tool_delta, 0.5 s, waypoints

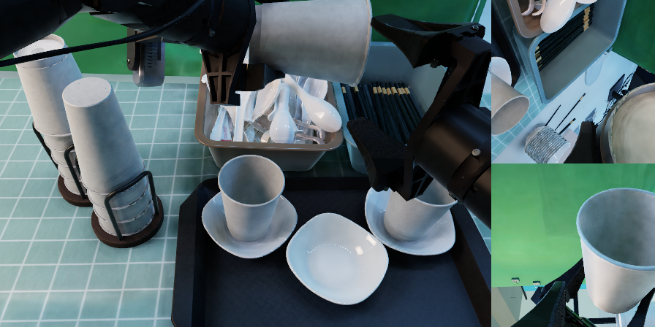R 122 216 295, -45 5 89, 0 100 -5, 99. L 30 221 373, 59 56 58, 3 -73 68, 66. Camera 526, 2 74 67, 100 -2 0

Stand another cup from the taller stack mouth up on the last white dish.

R504505499499500502501 L497499504499499497498
